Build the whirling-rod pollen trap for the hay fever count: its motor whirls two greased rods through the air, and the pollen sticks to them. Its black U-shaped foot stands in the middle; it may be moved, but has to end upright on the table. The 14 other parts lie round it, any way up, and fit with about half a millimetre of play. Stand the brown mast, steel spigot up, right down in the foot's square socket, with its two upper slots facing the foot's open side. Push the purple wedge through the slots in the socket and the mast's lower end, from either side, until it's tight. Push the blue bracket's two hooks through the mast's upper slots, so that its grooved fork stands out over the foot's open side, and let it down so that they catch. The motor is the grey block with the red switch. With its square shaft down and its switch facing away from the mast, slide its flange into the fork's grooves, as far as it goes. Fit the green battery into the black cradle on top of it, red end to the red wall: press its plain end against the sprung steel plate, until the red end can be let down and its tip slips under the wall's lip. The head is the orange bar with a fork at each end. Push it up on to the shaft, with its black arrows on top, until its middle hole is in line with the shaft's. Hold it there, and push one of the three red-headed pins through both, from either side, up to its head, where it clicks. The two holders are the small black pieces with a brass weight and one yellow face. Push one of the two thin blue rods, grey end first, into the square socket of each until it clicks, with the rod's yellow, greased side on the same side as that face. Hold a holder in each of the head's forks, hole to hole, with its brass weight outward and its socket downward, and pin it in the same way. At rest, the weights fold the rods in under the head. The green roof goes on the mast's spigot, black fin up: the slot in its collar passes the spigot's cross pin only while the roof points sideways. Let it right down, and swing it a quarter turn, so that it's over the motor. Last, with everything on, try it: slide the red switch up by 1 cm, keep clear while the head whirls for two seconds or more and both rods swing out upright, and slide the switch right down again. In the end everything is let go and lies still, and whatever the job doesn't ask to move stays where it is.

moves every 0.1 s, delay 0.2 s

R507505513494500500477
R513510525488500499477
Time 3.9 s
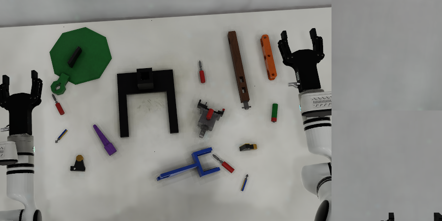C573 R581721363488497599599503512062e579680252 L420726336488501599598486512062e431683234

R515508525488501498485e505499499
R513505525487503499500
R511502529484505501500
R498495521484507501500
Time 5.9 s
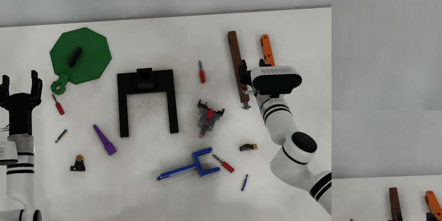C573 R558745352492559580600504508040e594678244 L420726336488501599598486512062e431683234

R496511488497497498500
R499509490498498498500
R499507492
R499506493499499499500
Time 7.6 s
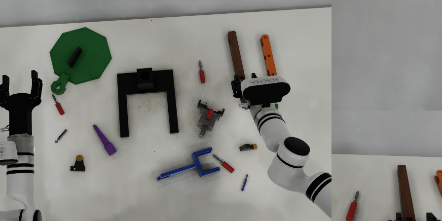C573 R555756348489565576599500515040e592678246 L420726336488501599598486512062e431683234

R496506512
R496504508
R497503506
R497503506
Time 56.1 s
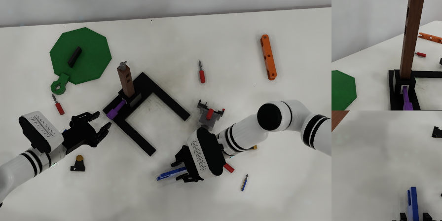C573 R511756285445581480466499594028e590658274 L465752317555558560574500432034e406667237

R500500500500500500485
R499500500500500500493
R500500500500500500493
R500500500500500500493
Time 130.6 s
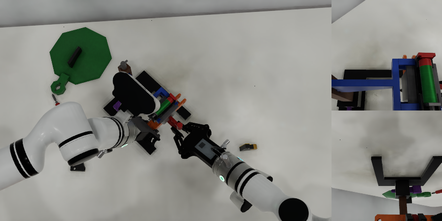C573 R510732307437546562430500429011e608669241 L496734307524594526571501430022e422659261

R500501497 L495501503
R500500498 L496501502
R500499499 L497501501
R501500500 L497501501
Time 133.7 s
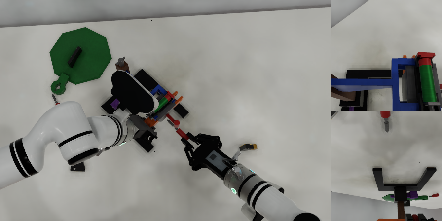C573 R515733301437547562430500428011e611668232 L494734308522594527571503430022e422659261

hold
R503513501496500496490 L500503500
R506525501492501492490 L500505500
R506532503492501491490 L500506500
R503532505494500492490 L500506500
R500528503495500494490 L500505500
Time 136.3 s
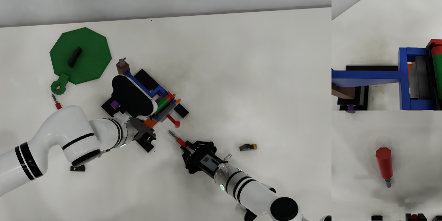C573 R516757302445563555429500429011e603674240 L493741309522594527572504430022e423662259

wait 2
R500503500 L489502495
R500507500 L478503490
R500508499 L465504491
R499507498 L461503493
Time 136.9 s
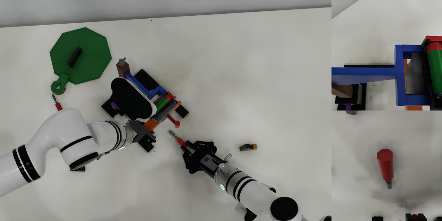C573 R516758302445563555429500429011e602674239 L492742307523594527571503430022e421662258

R499505499 L467503495
R499502499499500501514 L467501497
R500501499499500501509 L465499498
R501501500500500500507 L466499500
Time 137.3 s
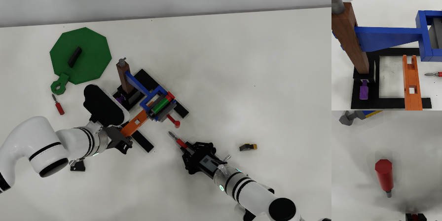C573 R516760302445562555429500429012e601676237 L479743304522594527571503430022e411660251

R504496498 L467498502
R505491495 L465495503
R506493496 L470497504e485484494
R508492496 L485499502e493490499
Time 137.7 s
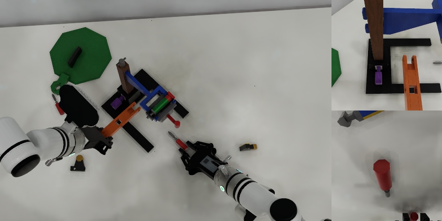C573 R516759301444562555429499429020e602675237 L467742304523594527570503429022e403657247

R508490493 L497499502
R504479500505500505533
R500471508511500510533
R497470504511500511522
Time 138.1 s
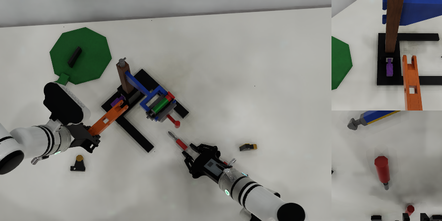C573 R518754300443560556429500429025e604674233 L461742305522594527571503430022e400653245

R495475495506500510505
R490472499505500511500e472506469
R491469506507500510500
R492471506506501509500
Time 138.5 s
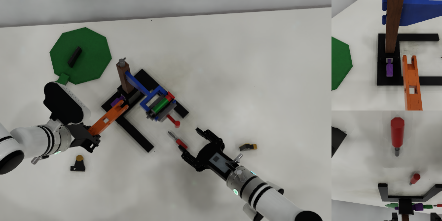C573 R518741303436543564430502428052e593679209 L461742305522594527571503430022e400653245

R493476505505500508500
R495479505505500506500
R497489503503500503500
R493492501503500504500
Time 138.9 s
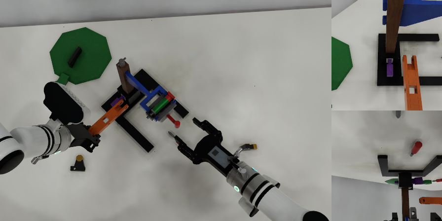C573 R515730306432530567430501429052e586680205 L461741305522594527571503430022e400653245

R492493501504500504500
R491493500503500505500e493503502
R493494501503500504500e498502503
R494495500502500504500
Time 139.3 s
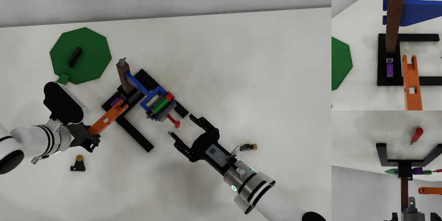C573 R513727307431523569430502429052e582681204 L461741305522594527571503430022e400653245

R493495500502500504500
R493494501503500503500
R495496501503500502500e500501504
R497498500e504500504
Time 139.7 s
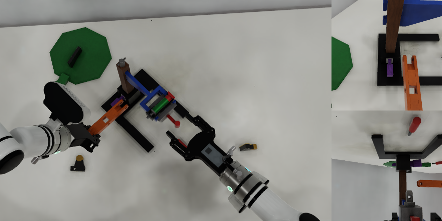C573 R510725307430517569430502429052e580682205 L461741305522594527571503430022e400653245

hold
hold
hold
hold
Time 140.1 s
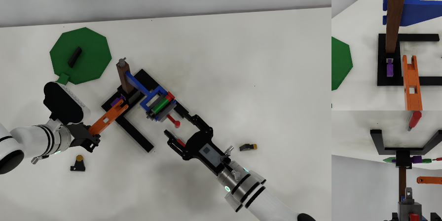C573 R509724307430514570430502429052e580683206 L461741305522594527571503430022e400653245

R494502506499499500500
R489503512
R489501510
R491500508
R492501508e503502512
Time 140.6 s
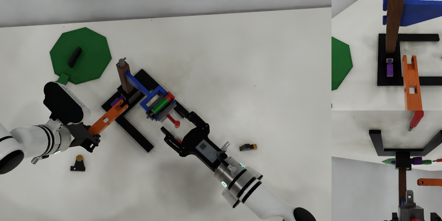C573 R507725310429515569430501428052e580683209 L461741305522594527571503430022e400653245

R492500508e504502512
R496500505
R500501502500500501460
R500500501500500501460
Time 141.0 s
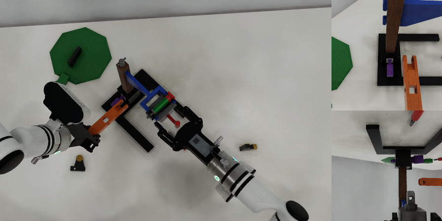C573 R504725312429514569430501428052e580684213 L461741305522594527571504430022e400653245

R500499501500500500460
R499499500500500500461
R500499500500500500461
R500498501499499500490
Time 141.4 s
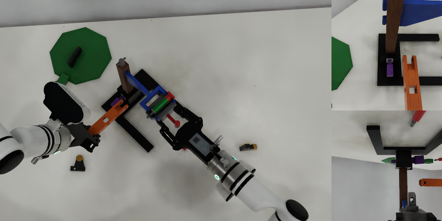C573 R504725313429514569430501428040e580684214 L461741305522594527571503430022e400653245

R500498501499499499490
R498498502
R496498503e507500508
R496499503e506500508
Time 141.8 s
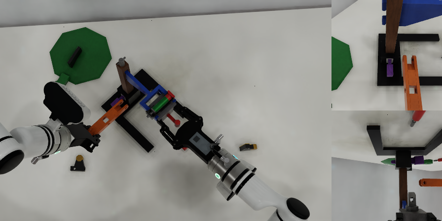C573 R504725313429515568431500428040e582684214 L461741305522594527571504430022e400653245

R498499503
R498499503
R498499502
R498499502
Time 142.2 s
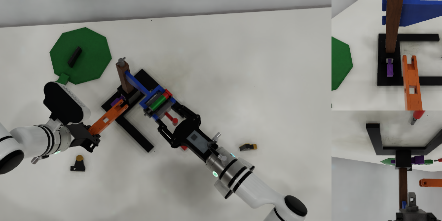C573 R503725314429516568431501428040e583684216 L461741305522594527571504430022e400653245

R498499502
R499499502
hold
hold
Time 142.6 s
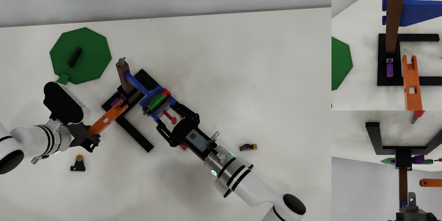C573 R502725315429516568431501428040e583684217 L461741305522594527571504430022e400653245

hold
R499499501500500500514
R499500501500500500510
R500500500500500500508
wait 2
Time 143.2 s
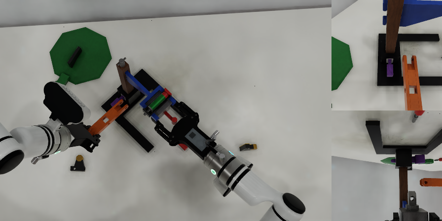C573 R502725315429516568431501428049e583684217 L461741305522594527571504430022e400653245

hold
R506499494
R512498488
R516499486 L500500499505522506490
R516499486 L500500499510543513490
R507506496494498505482 L499498502511548514490
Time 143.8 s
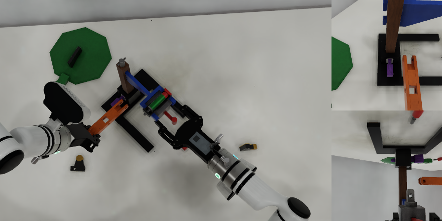C573 R505724312429515568431501428049e585684215 L462742305522594527566506425022e400652246

R498514505488495510482 L500497503511549514490
R489520504487494511488 L500498502511549514490
R483522497487494511500 L501499501512549514490
R480516485486494512500 L500499502512549514490e509482518
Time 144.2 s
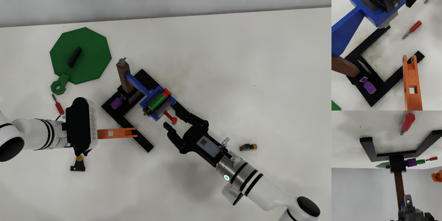C573 R507728311425516564434486426033e588683218 L461742304522594526497528404022e402646252

R480508478486494512500 L500499501511549515490e510482518
R481500474485494510500 L506488504508534507490
R483494474485494510500 L513481502503519499490
R486486477485494509500 L515474499501514496490
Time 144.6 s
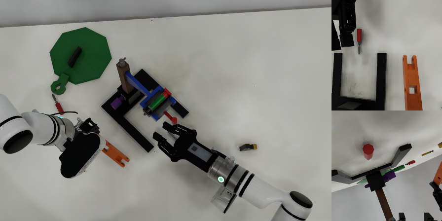C573 R499734304417515554445460427031e587684225 L462741304523594526432535436022e405639258

R488483480484494508500 L517470499501514496490
R489476487485494508500 L518469498502514496490
R490474493485495507500 L519469497502515496490
R492472499486494506500 L518471497502515496490
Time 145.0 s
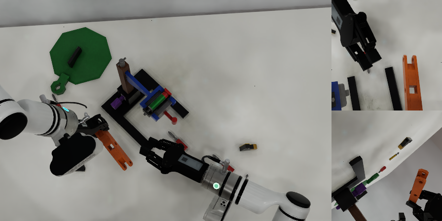C573 R492727295411513543459436435031e592682227 L469730305534591523421541455022e404635259

R493473503485494506500 L517472498503514496490
R497485504492496503500 L508485498501508498490
R499496501e501499503 L501496498
Re498502496 L499501498
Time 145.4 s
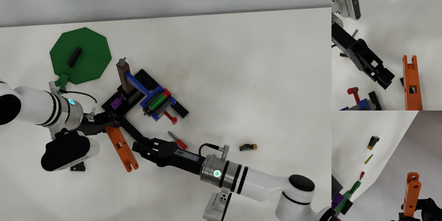C573 R489718294407512535470420449031e599678235 L476719304543588519416547472022e404632260

hold
hold
hold
hold
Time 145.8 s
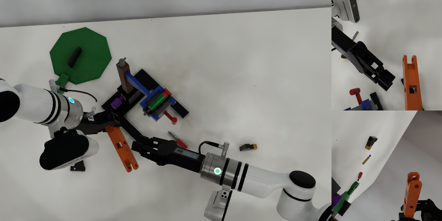C573 R489716294406512533471419448031e599677235 L476718304543588518416547474022e405631260

hold
hold
R491501502
R484502503
R484501503
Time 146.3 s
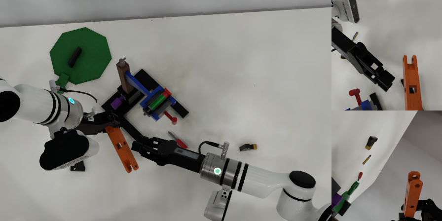C573 R488717295406512533471419448031e598678236 L476718304543588518416547474022e405631260

R487501503
R489502503
R490501503
R494500502
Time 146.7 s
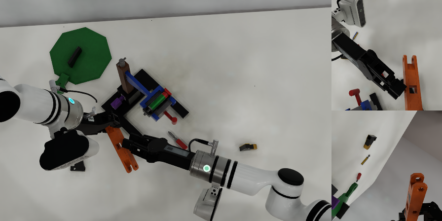C573 R483717296406512533471419449031e595679237 L476718304543588518416547474022e405631260

R495500502
R494501502e493503499
R493501503
R492501502
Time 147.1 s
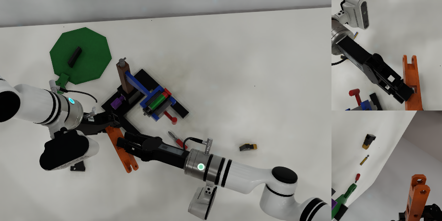C573 R480718297406512533471419449031e592680238 L476718304543588518416547474022e405631260

R494500502
R497499501500500501469
R500500501500501500469
R500500500500500500481
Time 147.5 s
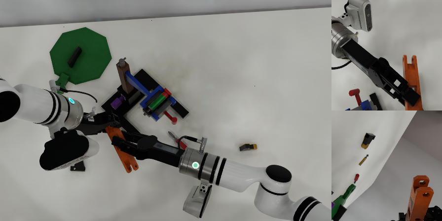C573 R478718297406512533472419449025e590681239 L476718304543588518416547474022e405631260

R500500501500500500483
R500500500500500500483
R500500500500500500483
hold
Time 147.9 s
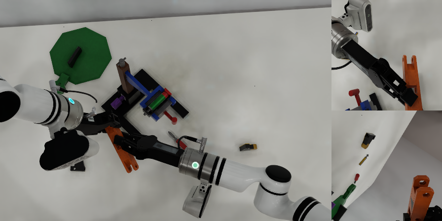C573 R478718297406512533472419449018e590681239 L476718304543588518415547474022e405631260

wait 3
L500500501500500500514
L500500500500500500510
L500500500500500500508
hold
hold
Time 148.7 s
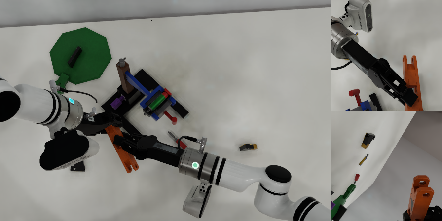C573 R478718297406512533472419449018e590681239 L476718304543588517416547474031e405631260

hold
L495491498
L491481496
L487477496
L486478495
R500504492494499501490 L491487497
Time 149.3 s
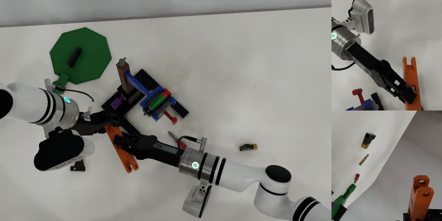C573 R478718297406512533472419449018e590681239 L475713303544588517416547474031e403628259

R499508484487497502490 L495496499
R501519480485496502490
R503527481486496502490
R502520488491498501490
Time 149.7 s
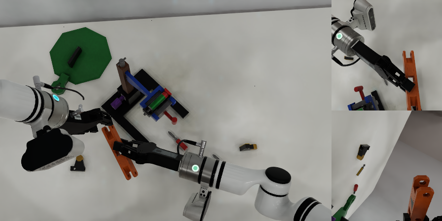C573 R478721293405514529475413458018e590681239 L472709302543588518416547474031e401625257

R498504495475503507490
R498498500456507512490
R500499500450508512490
R501500502450508512490e501500499
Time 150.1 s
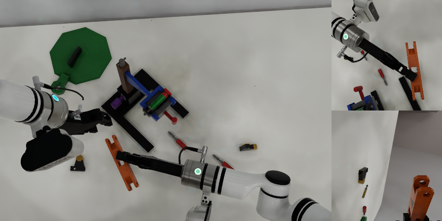C573 R478727289404515525482402490018e589681241 L472709302543588518416547474031e401625257

R501500502450508512490e499502496
R500501499450508512490
R500500499450508512490
R501500502450508512490
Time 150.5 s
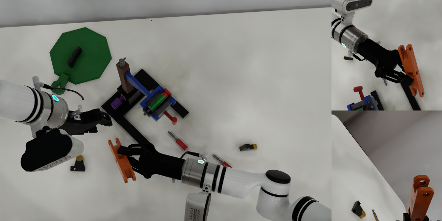C573 R478727290405515526505422562018e589681242 L472709302543588518415547474031e401625257

R501501502451508512490e501500500
R501501501450509512490e500501498
R500501498450508512490
R500501499450508512490
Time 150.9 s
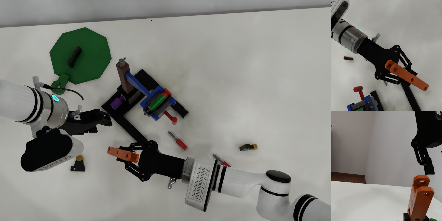C573 R479727290405516526525489596018e590680244 L472709302543588518415547474031e401625257

R501501502451508511490
R500501499450508512490
R499500499450508512490
R499501498451508512490
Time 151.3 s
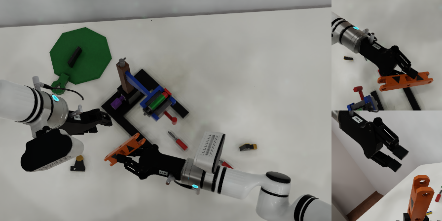C573 R479728290405516526530563571018e591679245 L472709302543588518415547474031e401625257

R500501498451508512490 L501504500494495500505
R500501498450508512490 L502507500487490500505
R503508499468503506490 L504514490487490499500
R506514499486499501490 L505520478489491500500
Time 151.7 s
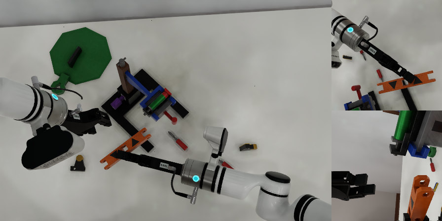C573 R478728290405516525517598502018e591679245 L471710301542590514417544466034e402626257

R507516500492498500490 L502522475491493500500
R504510499495498501490e491504499 L502513486495496500500
R500503498e493505494 L501511488495496500500
R498500496 L502511489495496500500
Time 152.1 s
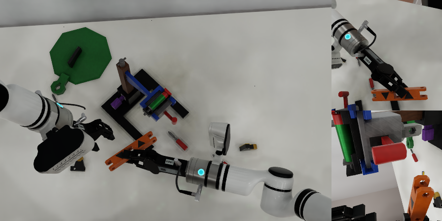C573 R481733290404519522514597479018e589679248 L472716295541591506421538452036e403628259

R499500497 L501511488495496500500
L502508492497496500500
Re497504491 L501506493497497500500
Re497505490 L501505495
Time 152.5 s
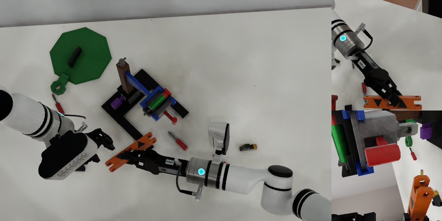C573 R481733289404518520514597478018e588680246 L472721290540592502424534444036e403631259

R499501497 L501505495498498500500
L501506494497498501500
L502505495498498500500
L501503499490478500500
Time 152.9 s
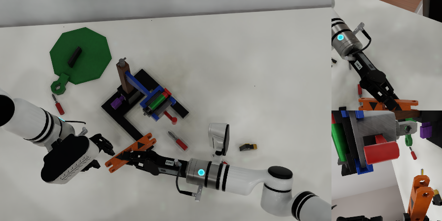C573 R481733289404518520513596477018e587681244 L472723287539592499426531440036e403632258

L500501501482457500500
L500500503480451500500
Re498503494 L499500502480452500500
Re498502494 L499500502480452500500
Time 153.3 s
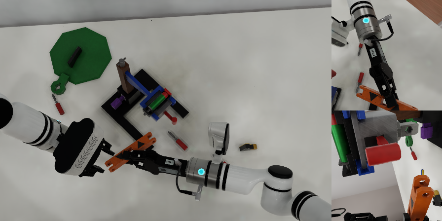C573 R481733289404518520513597478018e587681244 L472724286539592498458516411036e402632257

R499501498 L499500502480451500500
L499500502481451501500
L499499502481452501500
L500498504490474500500
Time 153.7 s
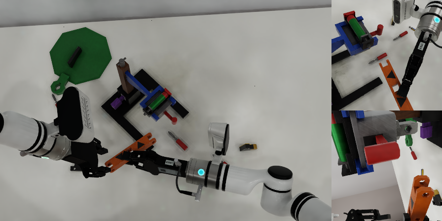C573 R481733289404518520513597477018e586681243 L472725285539592498530485406036e400629255

L500498504499495500500
L501499502
L500499502
hold
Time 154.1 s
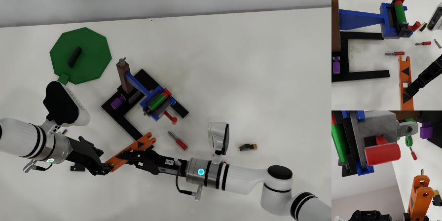C573 R481733289404518520513597478018e586681243 L472724286539592498558474423036e399626254

hold
L504509501
L507516501501500499500
L508516499
L506513499
